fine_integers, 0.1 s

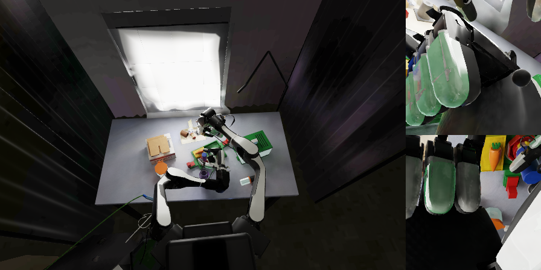R 527 -102 153, -61 -35 -71, -46 -56 68, 71, tips 46 119 72, 47 24 77, 23 73 8, 36 71 -7, 49 71 -22. L 433 -11 94, 45 73 -51, 86 -52 2, 50, tips 26 -111 78, 27 -34 81, 18 -73 13, 35 -70 1, 50 -70 -13. Camera -133 8 1280, 51 -2 -86, -9 -100 -2
52681,-10244,15283,22611,-9407,-6151,7074,4565,11870,7222,4691,2352,7670,2318,7273,842,3640,7143,-718,4903,7122,-2161,43287,-1144,9409,-20651,-11802,-11985,5041,2570,-11106,7751,2662,-3356,8127,1770,-7309,1255,3471,-7013,129,5045,-7041,-1321

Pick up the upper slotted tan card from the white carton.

52594,-9772,15282,22533,-9982,-6583,7661,4570,11840,7221,4692,2360,7669,2318,7273,842,3640,7143,-718,4897,7122,-2168,42591,-2668,10335,-20866,-11680,-12096,5642,2574,-11083,7749,2665,-3379,8122,1767,-7308,1250,3470,-7013,127,5045,-7041,-1321
